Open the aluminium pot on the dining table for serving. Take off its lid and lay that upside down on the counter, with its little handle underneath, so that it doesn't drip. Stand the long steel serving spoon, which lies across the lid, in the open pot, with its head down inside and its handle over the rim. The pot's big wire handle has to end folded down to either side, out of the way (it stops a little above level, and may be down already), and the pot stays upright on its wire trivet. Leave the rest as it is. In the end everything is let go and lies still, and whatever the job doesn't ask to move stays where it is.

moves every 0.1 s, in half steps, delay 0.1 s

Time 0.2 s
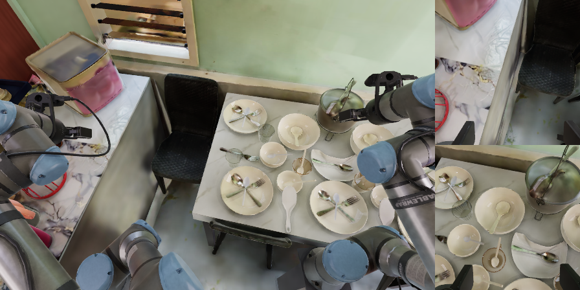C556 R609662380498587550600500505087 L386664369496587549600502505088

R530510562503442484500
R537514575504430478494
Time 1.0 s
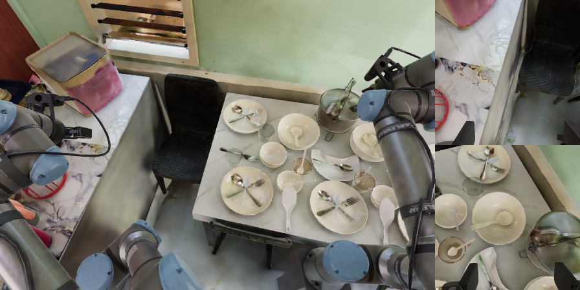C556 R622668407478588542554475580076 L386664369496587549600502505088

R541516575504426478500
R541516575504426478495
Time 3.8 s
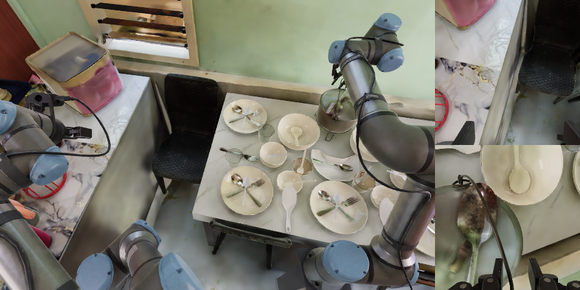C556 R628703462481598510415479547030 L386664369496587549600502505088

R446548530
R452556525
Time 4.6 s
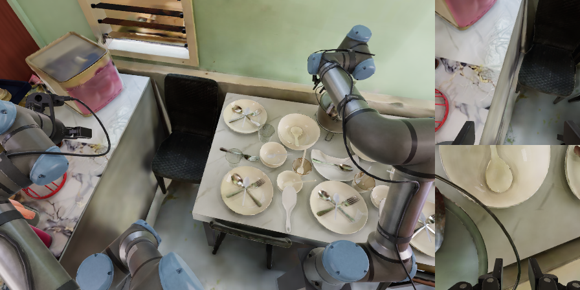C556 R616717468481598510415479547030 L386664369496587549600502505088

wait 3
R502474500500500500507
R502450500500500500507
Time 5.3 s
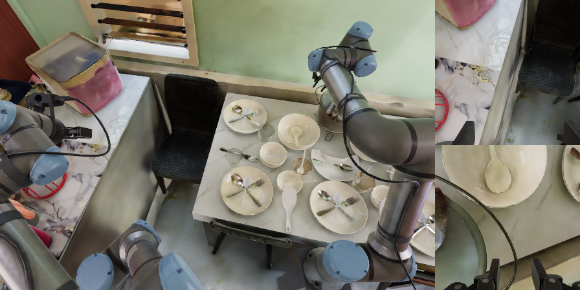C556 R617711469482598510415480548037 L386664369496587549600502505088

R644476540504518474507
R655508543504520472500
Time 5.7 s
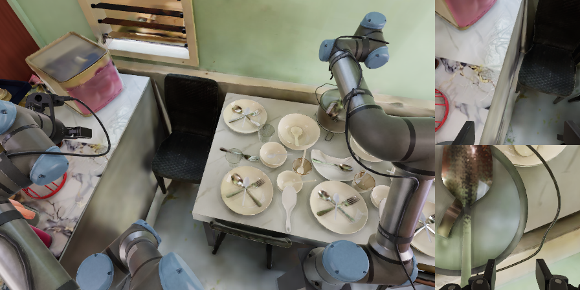C556 R644709477501599514419492558045 L386664369496587549600502505088

R622518533504516478500
R591514524503512484500
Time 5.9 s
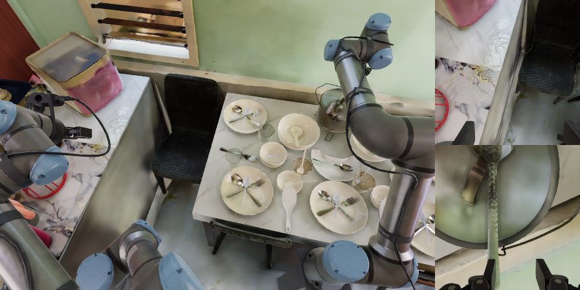C556 R654711479508599515421497562045 L386664369496587549600502505088

R545506511501506492500
R522500506
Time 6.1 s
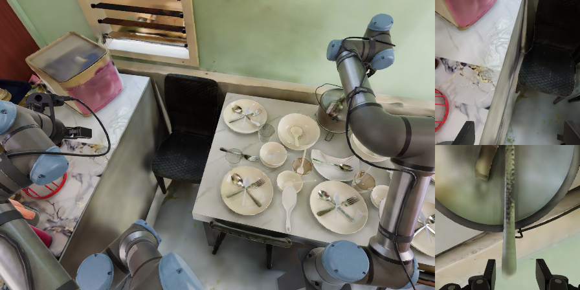C556 R661712481513598516423500564045 L386664369496587549600502505088

hold
hold
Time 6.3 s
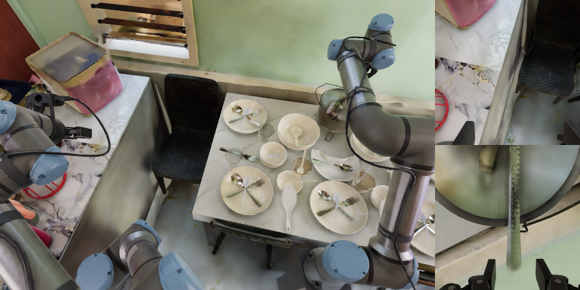C556 R662712482514598515424501564045 L386664369496587549600502505088

hold
R504516502
R506534504
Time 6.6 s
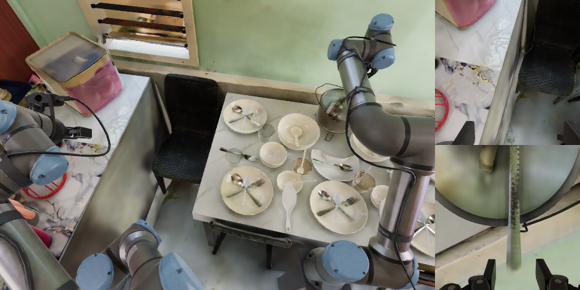C556 R662712482514598515424501564045 L386664369496587549600502505088

R509558509
R513568509
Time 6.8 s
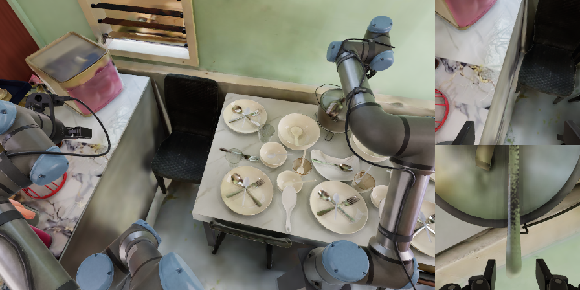C556 R663717483514598515424501565045 L386664369496587549600502505088

R512558507500498500500
R508542503
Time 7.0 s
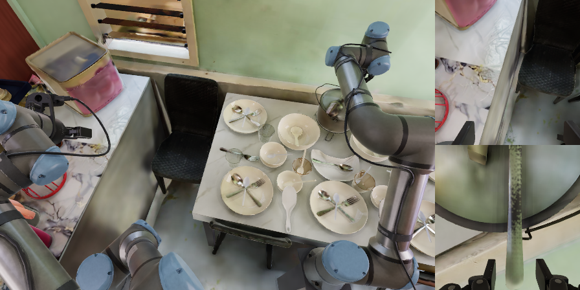C556 R664722483514598515424501564045 L386664369496587549600502505088

R504520500
R502512500
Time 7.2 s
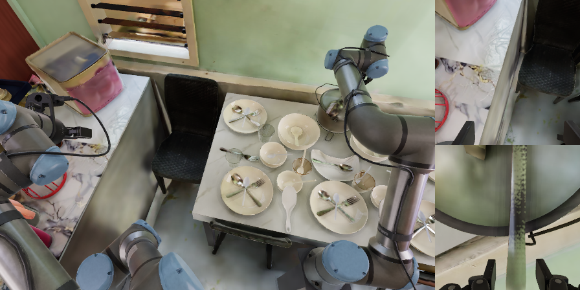C556 R664725484514598516423501564045 L386664369496587549600502505088

R502502500500500500460
R502500500500500500460
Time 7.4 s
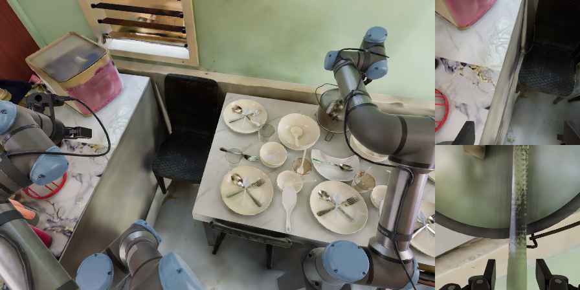C556 R664726484514598515423501564043 L386664369496587549600502505088

R502500500500500500462
R502500500500500500479
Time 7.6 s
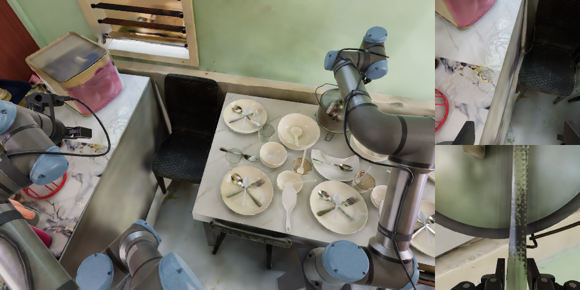C556 R664726484514598515423501564023 L386664369496587549600502505088

R500500500500500500483
R500500500500500500483
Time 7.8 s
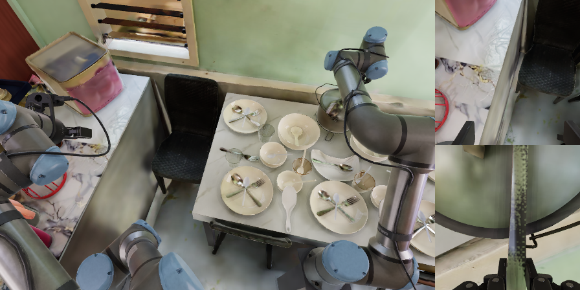C556 R664726484514598515423501564021 L386664369496587549600502505088

R500478498500500500483
R502458498
R515416491500508500490
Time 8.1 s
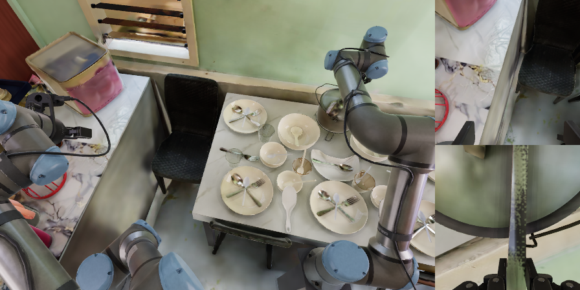C556 R664723484514598515423501564021 L386664369496587549600502505088

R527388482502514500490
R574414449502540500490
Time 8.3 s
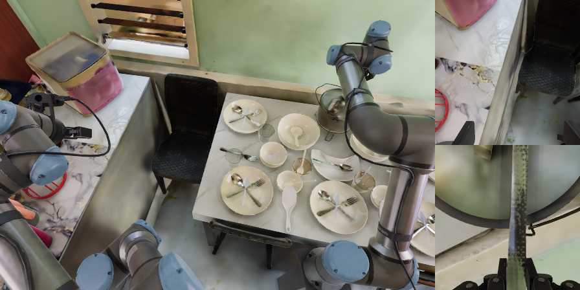C556 R666717483514598515425501566021 L386664369496587549600502505088

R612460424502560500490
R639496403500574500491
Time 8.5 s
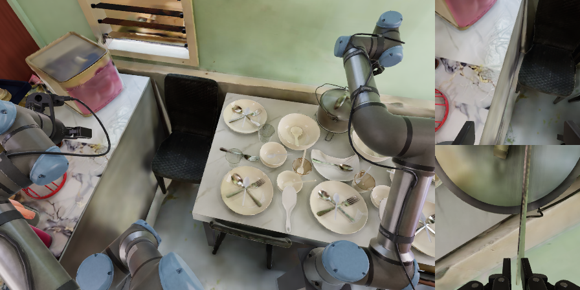C556 R672709478516598513434500575008 L386664369496587549600502505088

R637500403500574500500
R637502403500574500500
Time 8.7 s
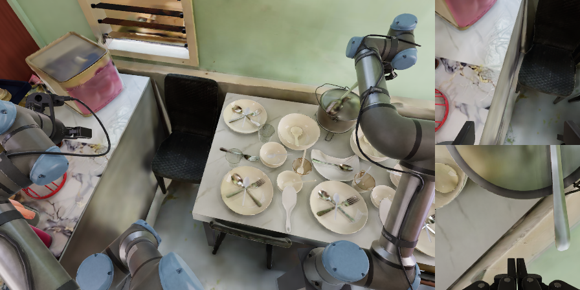C556 R685709470518598509453500588005 L386664369496587549600502505088

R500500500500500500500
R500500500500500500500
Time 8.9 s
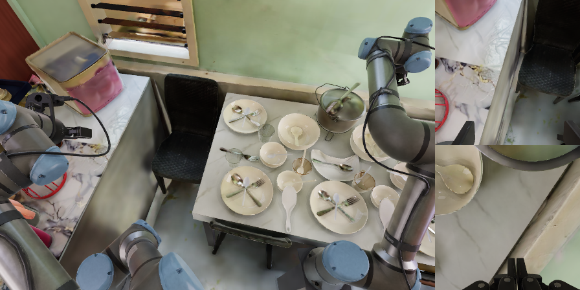C556 R697710462520598505473501596005 L386664369496587549600502505088

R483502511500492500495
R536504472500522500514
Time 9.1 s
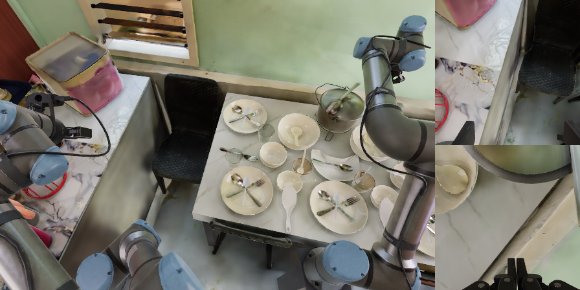C556 R695710463520598506470500595004 L386664369496587549600502505088

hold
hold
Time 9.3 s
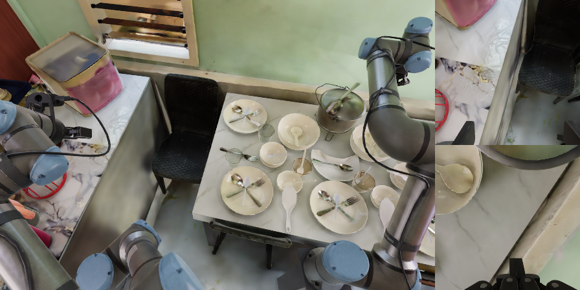C556 R695710463520598506470500596008 L386664369496587549600502505088

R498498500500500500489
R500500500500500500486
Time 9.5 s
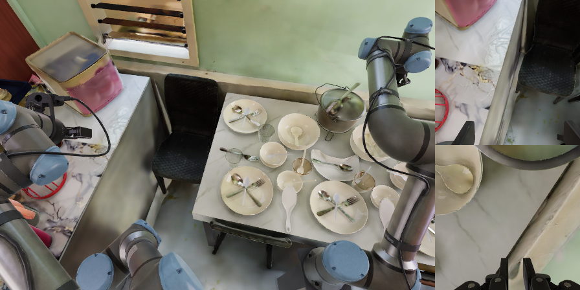C556 R695710463520598506471501596018 L386664369496587549600502505088

R500498500500500500487
hold
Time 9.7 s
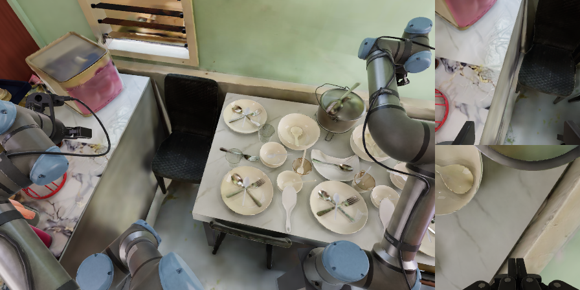C556 R695710463520598506471501596004 L386664369496587549600502505088

hold
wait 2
R481498507500492502514
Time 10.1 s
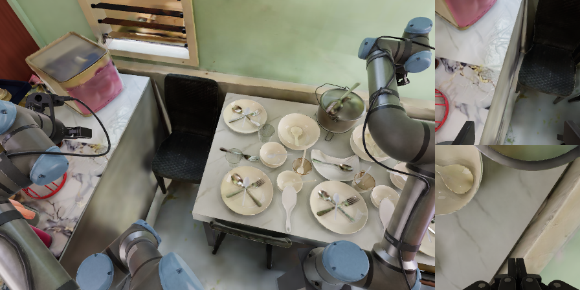C556 R695710463520598506471501596004 L386664369496587549600502505088

R463496515498484502506
R422494531498468506519
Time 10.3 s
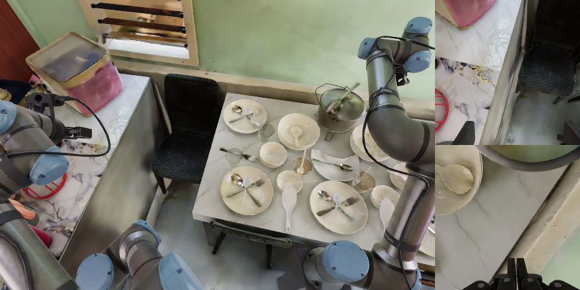C556 R693710464519598506468501595011 L386664369496587549600502505088

R395490541495458508507
R376488548495450510527
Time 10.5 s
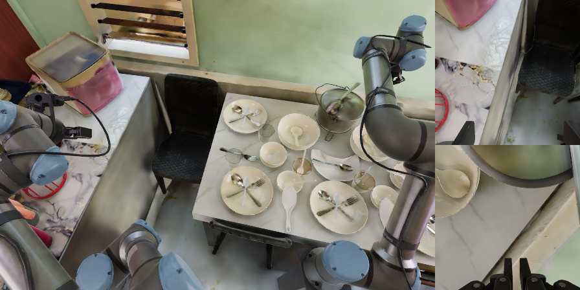C556 R686709467517598507458501591017 L386664369496587549600502505088

R378486548495450508515
R405492535498460506520
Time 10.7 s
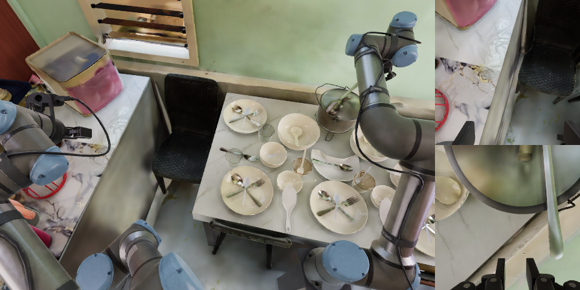C556 R672708472512599508441501581038 L386664369496587549600502505088

R430496527498472506507
R467500512498488504506
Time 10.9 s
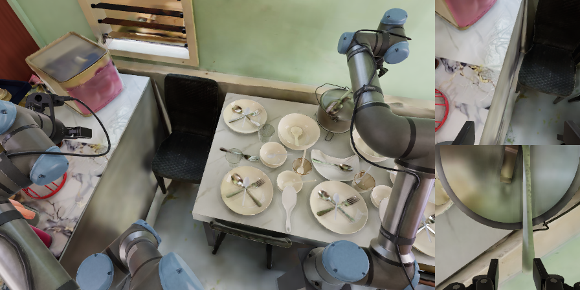C556 R665707474510599508433500575045 L386664369496587549600502505088

R483500507
hold
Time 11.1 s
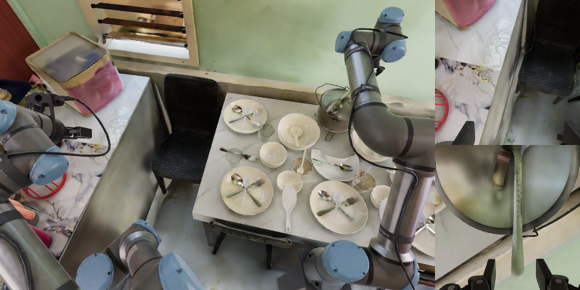C556 R663707475509599508432500573045 L386664369496587549600502505088

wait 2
R507524511497498492500
R515548519491498485500
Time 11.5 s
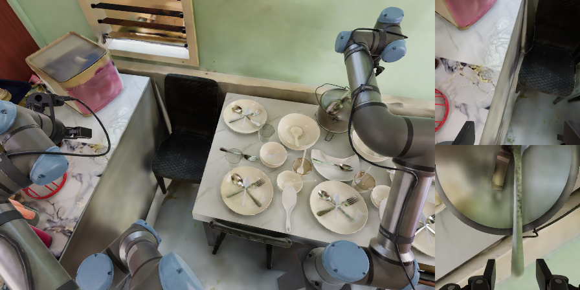C556 R663708475509599508432501573045 L386664369496587549600502505088

R524580530489498481500
R526594532487498481500
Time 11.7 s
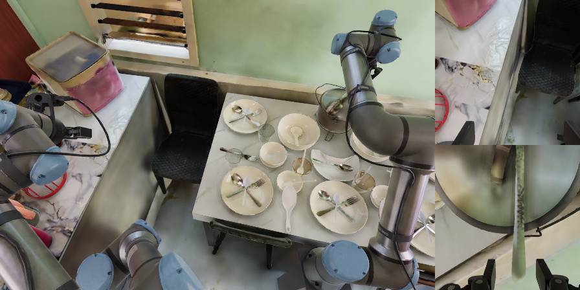C556 R665714478516599504431508572045 L386664369496587549600502505088

R518582523493498487500
R509556515496498494500
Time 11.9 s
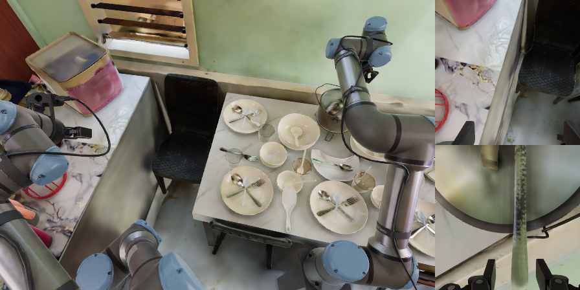C556 R667721480520598501432513572045 L386664369496587549600502505088

R504524502
R504512500
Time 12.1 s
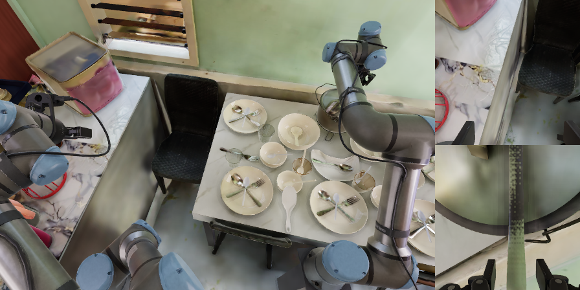C556 R668726481521598501431514571045 L386664369496587549600502505088

R502504498500500500491
R502500500500500500491
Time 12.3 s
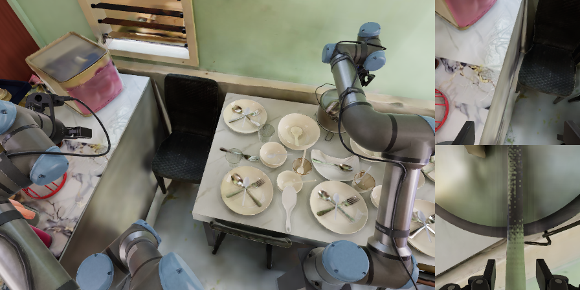C556 R668726481521598501431514571044 L386664369496587549600502505088

R502500498500500500460
R502498498500500500468
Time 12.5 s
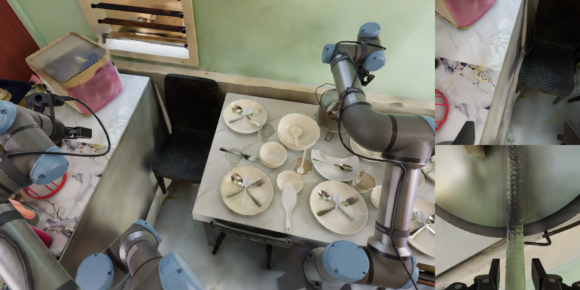C556 R668726481521598501431515571035 L386664369496587549600502505088

R502500498500500500470
R502498500500500500483
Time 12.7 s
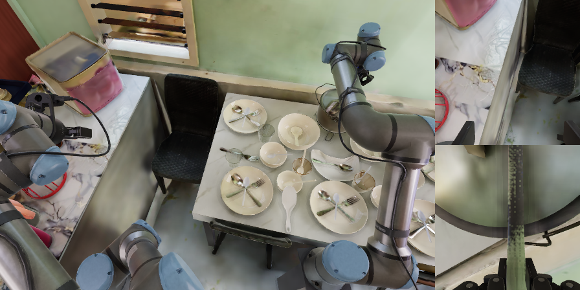C556 R668727481521598500431515571021 L386664369496587549600502505088

R502498500500500500483
R502498500500500500483
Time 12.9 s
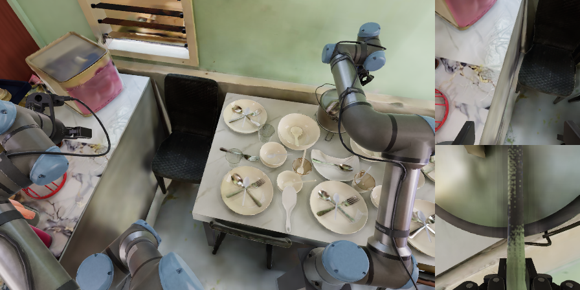C556 R668726481521598500431515571021 L386664369496587549600502505088

hold
hold
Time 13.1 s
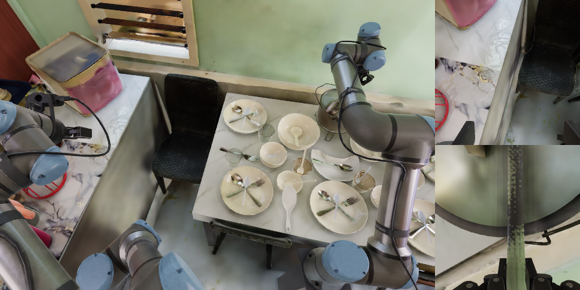C556 R668726481521598500431515571021 L386664369496587549600502505088

R504480498
R504460496
R515420489502506500490
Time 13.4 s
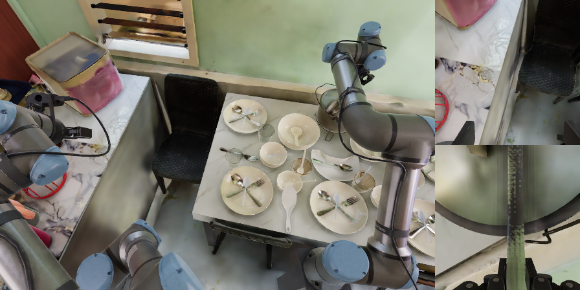C556 R668724481521598500431515571021 L386664369496587549600502505088

R523392482502512500490
R569410453506536500490
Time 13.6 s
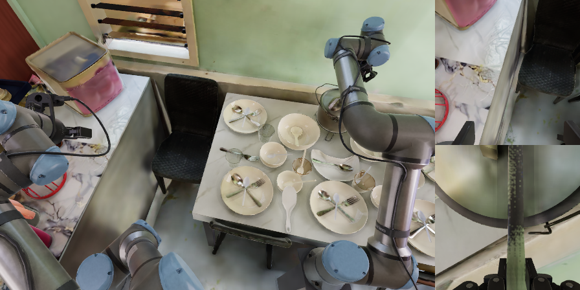C556 R670715480521598500433514573021 L386664369496587549600502505088

R605454427508554501490
R633496405508570503490
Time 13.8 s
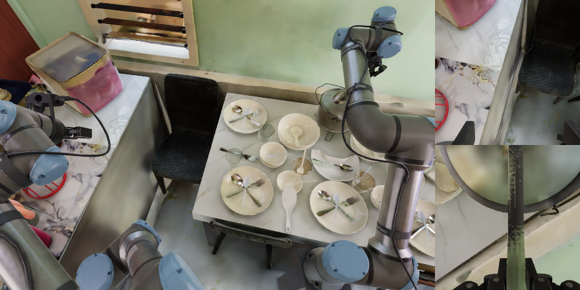C556 R676710476521598499441513580021 L386664369496587549600502505088

R631498407508570503490
R633502407508572503490
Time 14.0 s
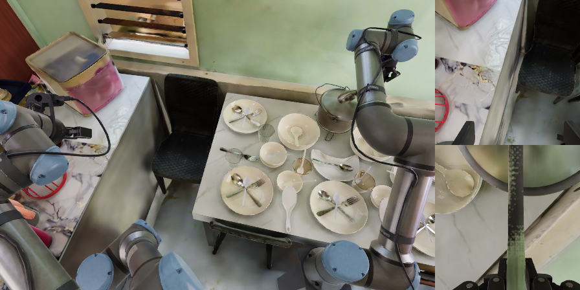C556 R688710467520598497460511591021 L386664369496587549600502505088

R633502407508570501490
R633502407508570501490
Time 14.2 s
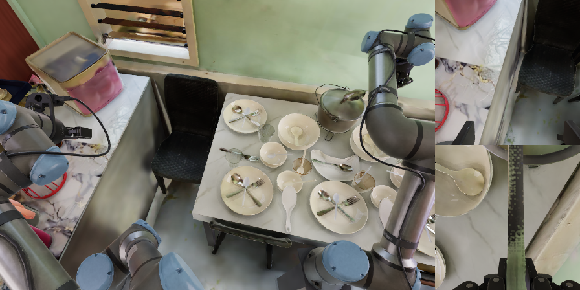C556 R700710459519598495482508598021 L386664369496587549600502505088

R631504405508570501490
R631510407510570501490
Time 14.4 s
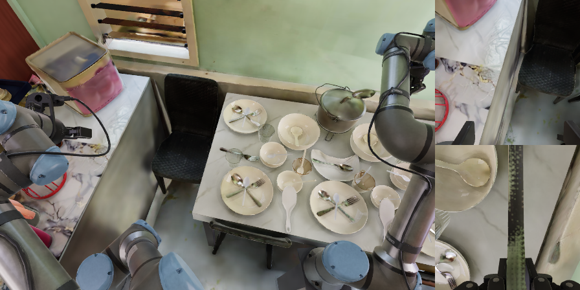C556 R715710448517598493510505599021 L386664369496587549600502505088

R631520409508570501490
R605564429508556501490
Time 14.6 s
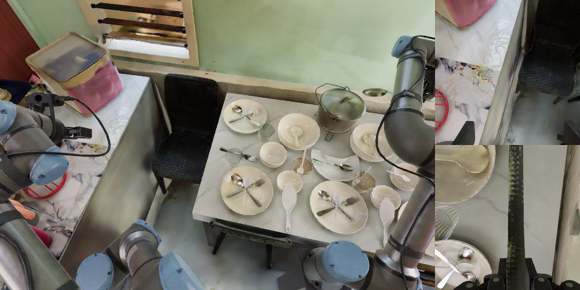C556 R724711442515599493527503596021 L386664369496587549600502505088

R578606445504542500490
R536646472502520500490
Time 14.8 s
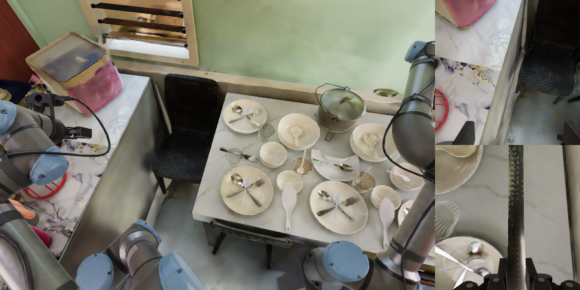C556 R734718436514599492543501590021 L386664369496587549600502505088

R517652489502508500490
R500664500
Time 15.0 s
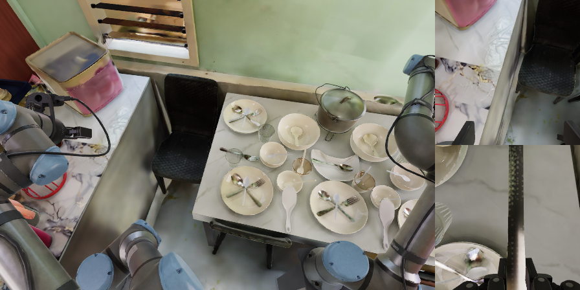C556 R737735433514599492549500587021 L386664369496587549600502505088

R500662500
R500644498
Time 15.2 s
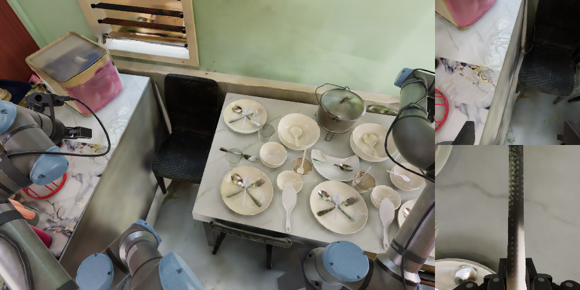C556 R737749433514599493548500587021 L386664369496587549600502505088

R500624498
R500586498
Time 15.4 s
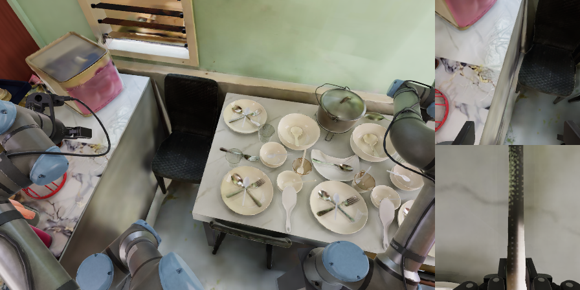C556 R737761433514599493548500587021 L386664369496587549600502505088

R498560498
R498526498
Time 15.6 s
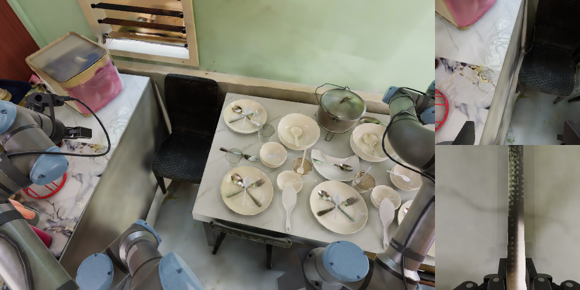C556 R737766433513599492548500587021 L386664369496587549600502505088

R500512498
hold
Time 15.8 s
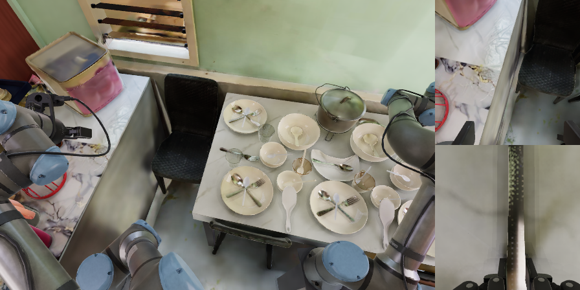C556 R737768433513599492548500587021 L386664369496587549600502505088

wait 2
R500502500
R500504500
R500506500
R500506500
